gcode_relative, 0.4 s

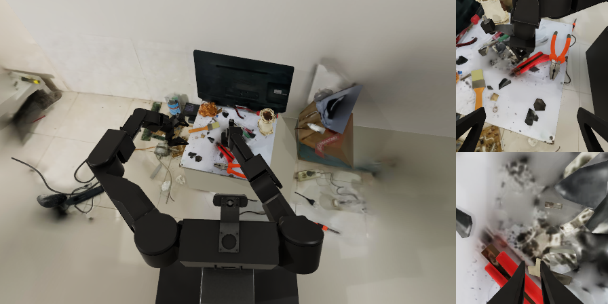R 583 17 26, 18 15 -97, 6 -99 -14, 16. L 526 214 206, 7 -74 -67, -100 -9 0, 99. Camera -149 3 1249, 49 1 -87, 3 -100 1

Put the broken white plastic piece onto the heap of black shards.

T1 G91 G1 X0.9 Y-2.3 Z-4.0 A-0.1 B0.1 C0.0 S17.1
T2 G91 G1 X0.0 Y0.0 Z0.0 A0.0 B0.0 C0.0 S100.0
